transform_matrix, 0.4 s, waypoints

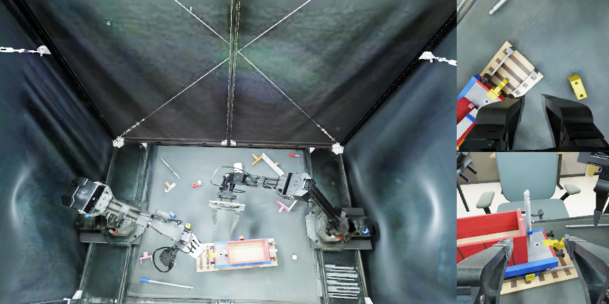R -43 11 154, -99 9 -10, 10 100 -2, 59. L -98 133 130, -5 -12 -99, 65 75 -13, 19. Camera -229 15 1235, 45 -1 -89, 2 -100 2
right matrix: -0.094 0.095 -0.991 -0.043 0.027 0.995 0.093 0.011 0.995 -0.018 -0.096 0.154; gripper: 0.059
left matrix: -0.757 0.651 -0.052 -0.098 0.652 0.748 -0.123 0.133 -0.041 -0.127 -0.991 0.130; gripper: 0.019

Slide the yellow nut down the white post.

right matrix: -0.093 0.086 -0.992 -0.045 -0.008 0.996 0.087 0.011 0.996 0.016 -0.092 0.168; gripper: 0.060
left matrix: -0.927 0.373 -0.052 -0.086 0.376 0.920 -0.110 0.153 0.007 -0.122 -0.993 0.123; gripper: 0.020
